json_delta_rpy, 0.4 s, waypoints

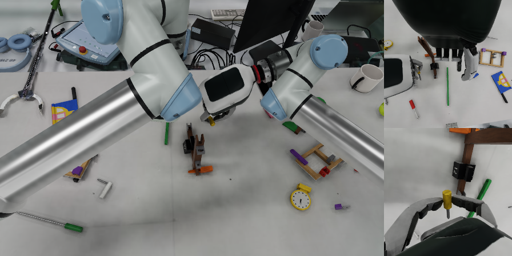R 631 -129 123, 2 17 -99, -22 96 16, 14, tips 24 112 201, 29 140 202, 11 102 144, -14 105 142, -31 108 141. L 667 58 222, 73 16 -66, -66 -8 -75, 31, tips -29 98 211, -32 143 213, -15 98 148, 10 103 143, 26 109 141. Camera 189 -13 804, 52 -6 -85, -5 -100 4

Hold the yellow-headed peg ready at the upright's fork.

{"right": {"position": {"x": 137.0, "y": 39.7, "z": -61.9}, "rotation": {"roll": -5.8, "pitch": -2.7, "yaw": -24.6}, "grip": 0.00, "thumb": {"thumb_x": 0.2, "thumb_y": -0.5, "thumb_z": 0.3}, "index": {"index_x": 0.0, "index_y": 0.1, "index_z": 0.0}}, "left": {"position": {"x": -0.1, "y": 0.2, "z": 0.0}, "rotation": {"roll": 0.0, "pitch": -0.1, "yaw": 0.0}, "grip": 0.38, "thumb": {"thumb_x": 0.3, "thumb_y": 0.8, "thumb_z": -0.4}, "index": {"index_x": 0.0, "index_y": -0.1, "index_z": 0.0}, "ring": {"ring_x": 0.0, "ring_y": 0.0, "ring_z": -0.2}}}
